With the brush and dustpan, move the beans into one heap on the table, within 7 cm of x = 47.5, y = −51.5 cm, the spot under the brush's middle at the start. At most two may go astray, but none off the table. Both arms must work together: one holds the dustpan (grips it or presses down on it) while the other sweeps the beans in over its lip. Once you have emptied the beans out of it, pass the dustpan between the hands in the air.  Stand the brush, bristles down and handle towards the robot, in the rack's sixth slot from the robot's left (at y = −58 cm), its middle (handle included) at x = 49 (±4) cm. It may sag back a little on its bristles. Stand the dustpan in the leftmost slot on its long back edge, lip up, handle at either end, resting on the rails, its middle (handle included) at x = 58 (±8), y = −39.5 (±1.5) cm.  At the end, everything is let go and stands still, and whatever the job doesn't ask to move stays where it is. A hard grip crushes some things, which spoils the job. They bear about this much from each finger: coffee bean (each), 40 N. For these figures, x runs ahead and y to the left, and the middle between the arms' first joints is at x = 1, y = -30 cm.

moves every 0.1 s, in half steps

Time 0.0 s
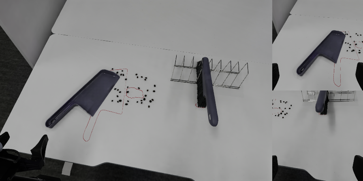C561 R567652260493557582599514499101 L426641291512546588599496489102

R506484511496502501460 L503502516492504508460
R513468522494504501460 L508504529483508516460
R524440552488508501474 L514512563468516530474
R534420579488510501494 L517516588459524538493
R539418614485512499500 L515538613451532537500
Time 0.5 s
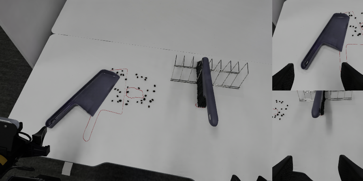C561 R571644268495565576599514494061 L428645301509567574597509479061

R540424637485512497500 L510558627448536534500
R536446654485510495500 L497584628449538528500
R530464663486508493500 L492602623451538521500
R520488668486506493500 L482620604456536514500
R515504669489504494500 L477630591459534509500
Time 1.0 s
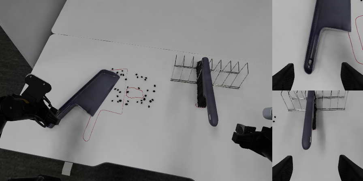C561 R576636296501574567599510487061 L427663322510591541587512452061

R506526665490504494500 L476626569464528504500
R501542662490502494500 L477616554471522500500
R493560655490500494500 L481590537479516498500
R492568649492498493500 L485572526485512499500
R485580638492498493500 L491540516494508499500
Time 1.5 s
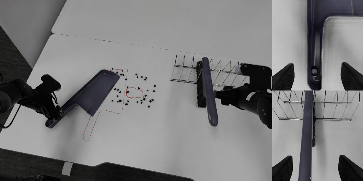C561 R576650331504582557599504486061 L422688331514598517578500437061

R482590631492498493500 L496518511
R483584608495498495500 L500504508
R482576588497496495500 L500500508
R486562569 L500500508
R487552560499496496500 L501500506
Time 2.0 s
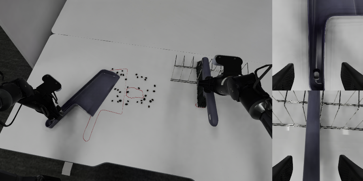C561 R572669349506586551599500488061 L422689332514598516577500436061

R493530541
R497510525
R499496515
R501492512
R500492510
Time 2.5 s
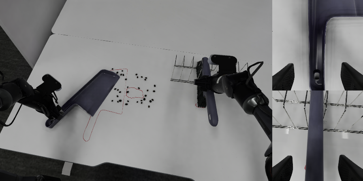C561 R571672352506586551599499489061 L422689333514598517577500436061

R500494510
R500494508
R501498504
hold
hold
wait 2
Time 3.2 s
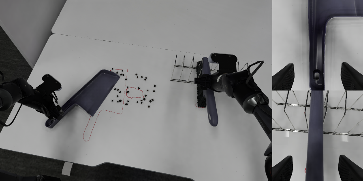C561 R571672353506585552599499489061 L422689333514598517577500436061

R500514510500500500489 L501518504498498498489
R501528522502500502489 L504536507498498498489
R503544534502502502495 L506556511500498500495
R505554540 L509568512
R506548538 L510566508
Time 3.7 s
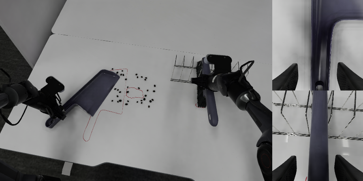C561 R570680358506585552599500490051 L422698335514598517578499438051

R507540531 L511558502
R508522519502500500460 L508534498498502498460
R508506510502500500460 L505516495498502498460
R509498504502500500464 L505506493498502498463
R503496505502500500471 L503504493498502500470
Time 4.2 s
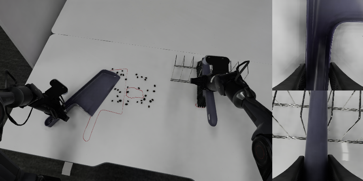C561 R572684361506585552599499489030 L423703336515597517578499438030

R501496504502500502471 L502504491498502500470
R501496504502500502471 L503504493498500500470
R499478504502504500490 L503490493
R497458503502506502490 L503476493
R497430503502510502490 L503452493
R496404501502514502490 L503432495
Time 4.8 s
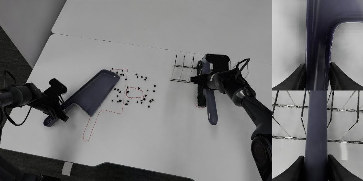C561 R571682361508586550599498488030 L423700336514598516578499437030

R497400497505514503490 L502432500
R496404491505512503490 L500442502
R499426486504506501490 L500462502
R498446480 L500478500
R500444482 L500486500
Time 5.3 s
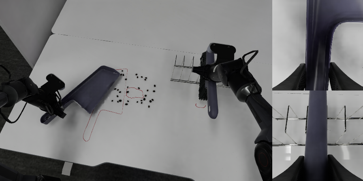C561 R571669362509585553598501481030 L423693335514598516578499437030

R500434482498502498490 L500486502
R500418480 L501486504
R500402480 L501486504
R500392480 L501490504
R501384477 L500494502
